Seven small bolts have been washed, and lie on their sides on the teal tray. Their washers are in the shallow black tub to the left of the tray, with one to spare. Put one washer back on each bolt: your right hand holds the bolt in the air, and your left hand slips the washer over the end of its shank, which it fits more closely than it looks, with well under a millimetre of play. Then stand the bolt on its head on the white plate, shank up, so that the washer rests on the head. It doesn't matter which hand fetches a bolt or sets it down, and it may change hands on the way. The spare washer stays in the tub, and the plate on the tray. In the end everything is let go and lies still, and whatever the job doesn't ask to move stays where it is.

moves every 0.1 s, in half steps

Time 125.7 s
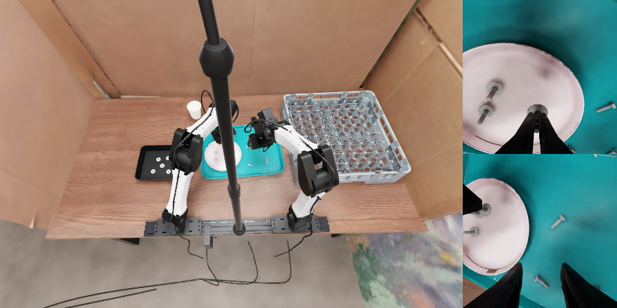C561 R523725387463589527590527533033 L491733395503600502588496547003

R510524501474528493500 L473566503496502515498
R510524501474528493500 L472566502496502515498
R509522496479522497500 L472560502496502515498
R508522490484516498500 L472554502493502514498
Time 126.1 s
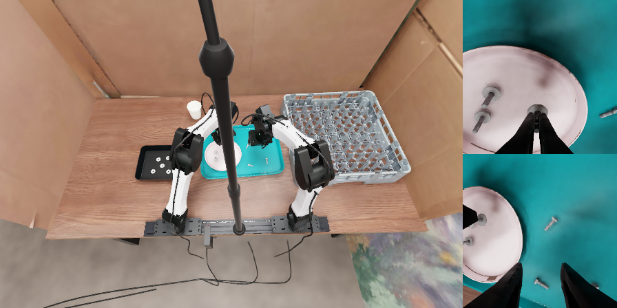C561 R524725389468592524594526523033 L491735395503600502588496547003

R506522484487512499500 L472548502493502514498
R505520482487510499500 L473548503495502513498
R505520482487508499500 L476542504497504514498
R505520482487508499500 L475542502495504513498
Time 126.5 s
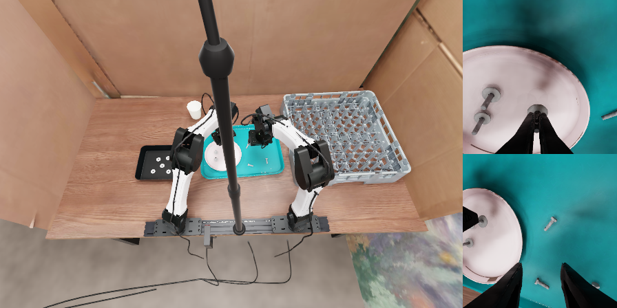C561 R524725389468592524594527522033 L491736395503600502588497547003

R505520482487508499500 L475542502495502513498
R505520482487508499500 L476542504497502514498
R503520483488508501500 L476542504497502514498
R503520483488508501500 L473542503495502513498
R503518483488506501500 L473542503495502513498
R503518483490504499500 L475542502496502512498
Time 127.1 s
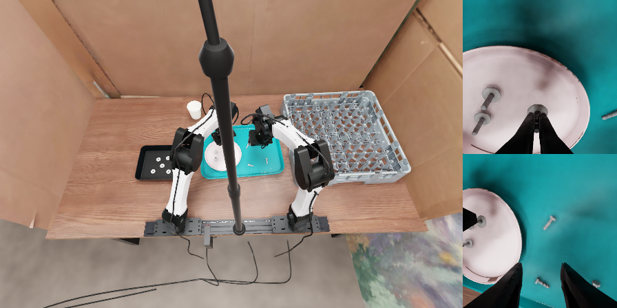C561 R524726389469592524594527520033 L491736395503600502588497547003

R504518485490504499500 L476542504496502512498
R503518486490504499500 L475542502495502513498
R503518486490504499500 L475542502495502513498
R504516488490504499500 L478542503496502512498
R504514488493504500500 L476542504496502512498
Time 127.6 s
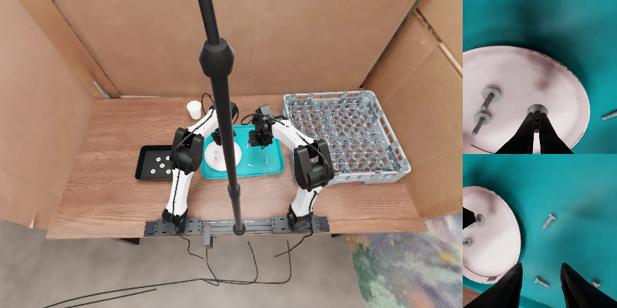C561 R524726389469592523594527520033 L491736395503600502588497547003

R502514489493504500500 L475542502495502513498
R502514489493504500500 L475542502495502513498
R502514489493504500500 L478542503496502512498
R502514489493504500500 L476542504496502512498
R504514488493504500500 L475542502495502513498
R502514489493504500500 L475542502495502513498
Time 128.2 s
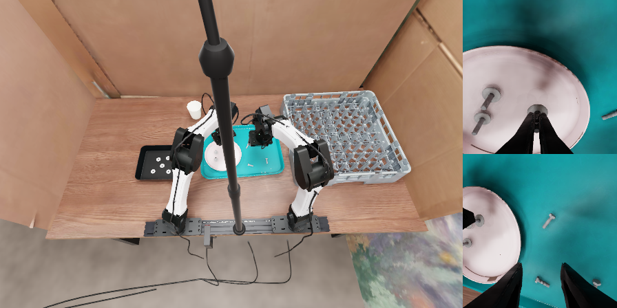C561 R524726389469592523594527519033 L491736395503600502588497547003

R502512489493502500500 L476542504496502512498
R502512489494502499500 L476542504496502512498
R502512489 L477542501495502513498
R503510491 L477542501495502513498
R502510489 L476542504496502512498
R502510489 L476542504496502512498
R502510489 L475542502495502513498
R502510489 L475542502495502513498
R502510489 L476542504496502512498
R503510491 L476542504496502512498
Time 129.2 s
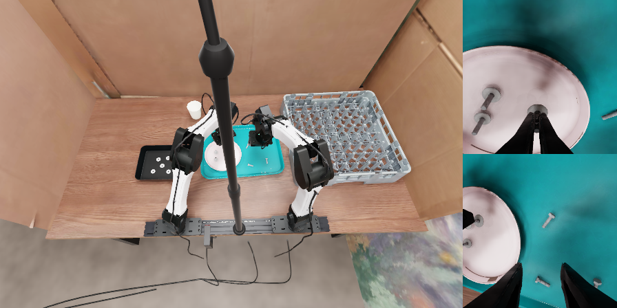C561 R524726389469593522595527518033 L491736395503600502588497547003

R503510491 L477542501495502513498
R503510491 L477542501495502513498
R500500500500500500500 L500500500500500500498
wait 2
L495502503
L493502504
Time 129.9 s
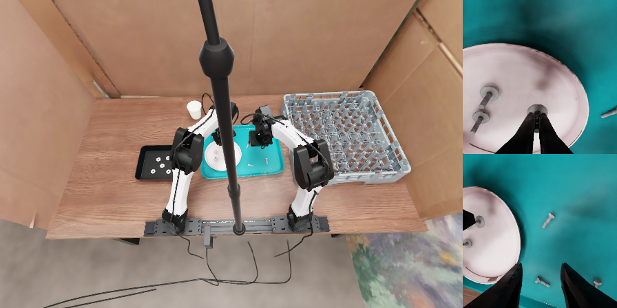C561 R524726389469593522595527518033 L491736394504600501588496547003

L493502504
L492502503
L493502504
L493502504
L493502504
L493502504
L493502504
L492502503
L494502502
L494502502
L494502502
L494502502
L494502502
L494502502
L494502502
L494502502
L496502501
L491512501499500506498
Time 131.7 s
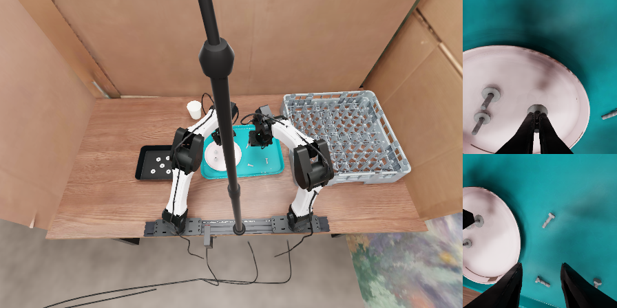C561 R524726389469593522595527518033 L491736395503600502588497547003

L479530502497502509498
L475540502495502513498
L480540499495504511498
L484538498494504509498
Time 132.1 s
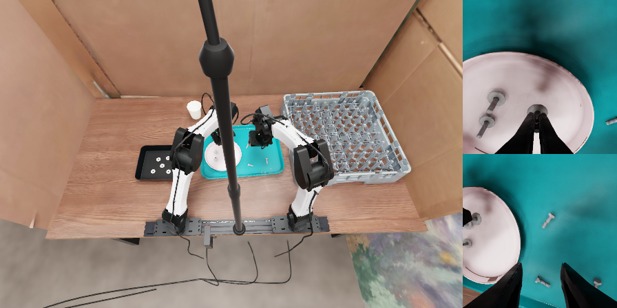C561 R524726389469593522595527518033 L489736395499600503588499547003

L488538496493502507498
L491536497492502506498
L492534496492502506498
L492534496492502503498
L493534497492502503498
L492534496491502504498
L492534496491502504498
L493534497492502503498
L493534497492502503498
L492534496492502503498
L492534496492502503498
L492534496491502504498
L492534496492502503498
L493534497492502503498
L493534497492502503498
L493534497492502503498
L493534497492502503498
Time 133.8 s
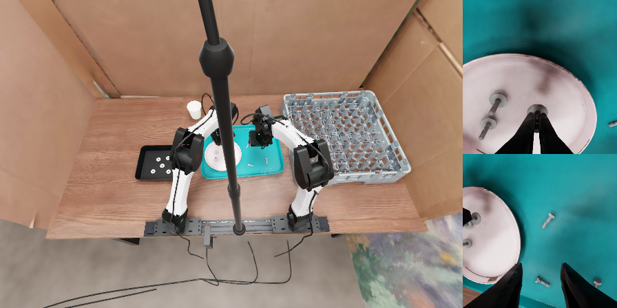C561 R524726389469593522595527518033 L489737395498600503588500547003

L493534497492502503498
L493532497492502503498
L494522499
L497508499
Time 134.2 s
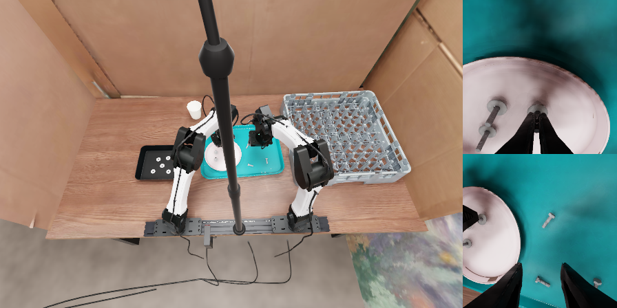C561 R524726389469593522595527518033 L488741395497600500589503546003

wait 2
L498504501
L500508500
R502504503493506497500 L500506500
R504508507489512495500 L499506498
R506508516488518493500 L499506498
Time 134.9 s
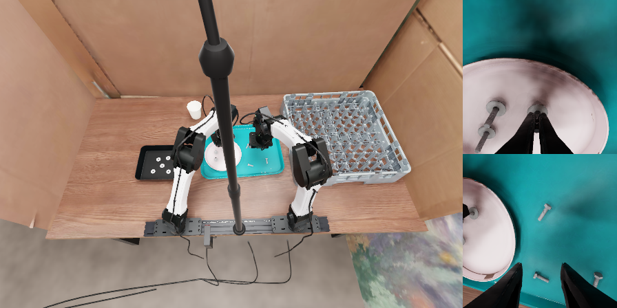C561 R525730387472595516596526513033 L488741395497600501589502546003

R502496528491520494500 L499506498
R502490539490528492500 L499508498498498501520
R502492547488536489500 L499506498498498501520
R505494550487542485500 L499486498498498501513
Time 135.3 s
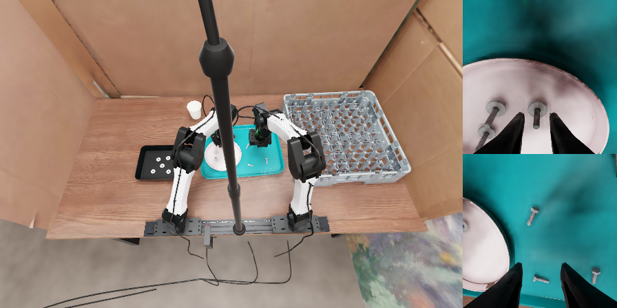C561 R527731390480598508598520496033 L488741395497600500589503546021

R506494552486544483500 L499466498
R504494553489544481500 L492438498500504500510
R501494552491544480500 L489414505505510497510
R500492539498532487500 L491428508507510496505
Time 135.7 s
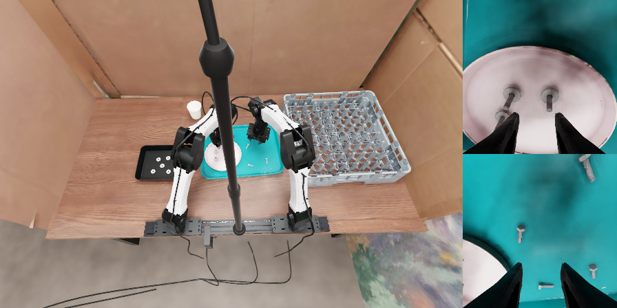C561 R528732395492600500596508474033 L486736392494600495590508543031

R501494540500534486500 L473434503510522493500
R502494539495536482500 L454440490512536492500
R494496538500528486500 L436446476510548493500
R487500528504518492500 L429458473508554494500
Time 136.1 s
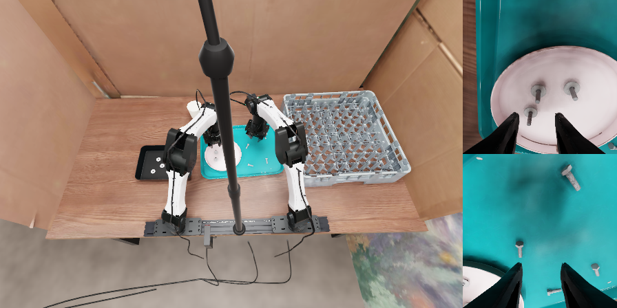C561 R528733399499600496591499460033 L477732390495600497596505529031

R482494517507508496500 L431470469505558497500
R478490515508504497500 L432476466502560496500
R480496513506502498500 L432476466504560495500
R479500512 L431474469507562496500
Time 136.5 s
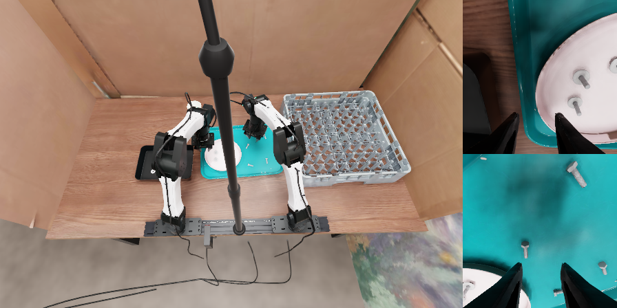C561 R526734399500600496590498457033 L464732384496600496600504503031

R479502512 L434474470507562496500
R477502513 L434476470506562494500
R477502516507500500500 L434478470506562494500
R477502516507500500500 L433480468506564494500
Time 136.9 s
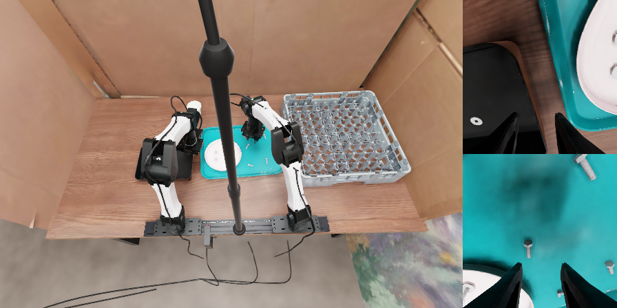C561 R524736398501600495590497457033 L451731378497600496597502476031

R480504516507500500500 L436480469507564496500
R478506517507500500500 L436480469507564496500
R481510518507500500500 L437482470507564496500
R481510518507500500500 L435482471507564496500
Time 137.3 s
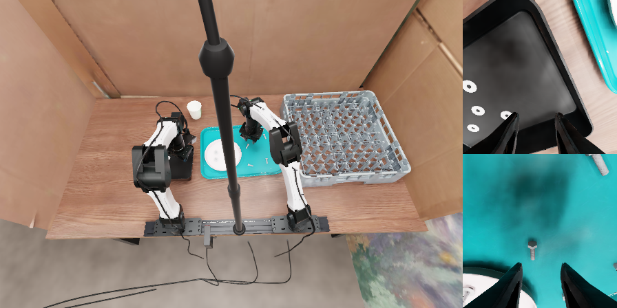C561 R522738398501600494590496457033 L439731372498600495587500450031

R482510517507500500500 L435484471507566496500
R486512514507500500500 L434484470507566496500
R487512513507500500500 L436494469507566496500
R491516508 L438502472507564496500
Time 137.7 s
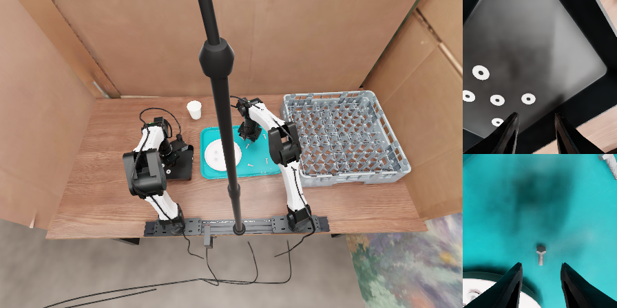C561 R520739400500600497590499456033 L427732366499600495570498428031

R495516503 L463500481507550496500
R497518499 L481514489508538497500
R497518499 L491524497508528497500
R497516499 L491528494505520497500
